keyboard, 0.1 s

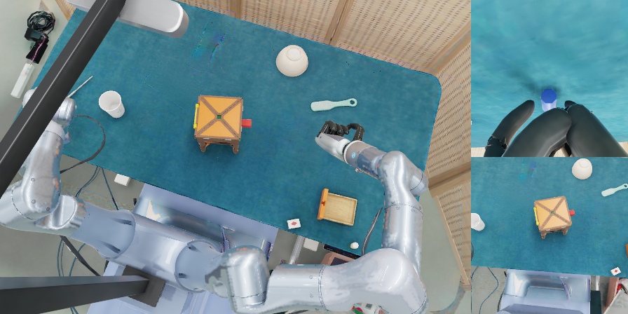R 295 874 361, 68 38 63, -50 86 2, 0, tips -15 94 102, -39 100 139, -39 76 93, -50 75 74, -64 75 60. L -617 1206 576, 40 79 46, -76 0 65, 31, tips 11 94 122, 34 116 149, 30 72 85, 43 78 70, 57 75 56. Camera 1224, 0 95 30, 100 0 0

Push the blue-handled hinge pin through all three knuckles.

L> f2 z6
